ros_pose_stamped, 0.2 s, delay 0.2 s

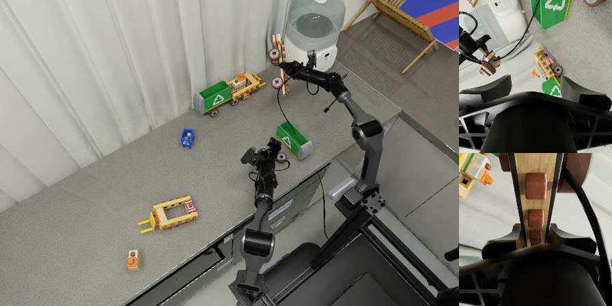R 584 -311 305, 91 40 -7, -13 45 88, 31. L 355 -55 191, 71 -64 -29, 9 48 -87, 72. Camera -135 486 1302, 43 -30 -85, -58 -81 0
right_pose: {position: {x: 0.5836, y: -0.3111, z: 0.3051}, orientation: {x: 0.240, y: 0.691, z: 0.464, w: 0.500}}
right_gripper: {position: 0.0313}
left_pose: {position: {x: 0.3554, y: -0.0552, z: 0.1910}, orientation: {x: -0.163, y: 0.785, z: -0.481, w: 0.354}}
left_gripper: {position: 0.0716}

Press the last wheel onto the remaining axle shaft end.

right_pose: {position: {x: 0.5890, y: -0.3175, z: 0.3064}, orientation: {x: 0.199, y: 0.687, z: 0.436, w: 0.546}}
right_gripper: {position: 0.0000}
left_pose: {position: {x: 0.3568, y: -0.0652, z: 0.1727}, orientation: {x: -0.043, y: 0.828, z: -0.431, w: 0.357}}
left_gripper: {position: 0.0723}
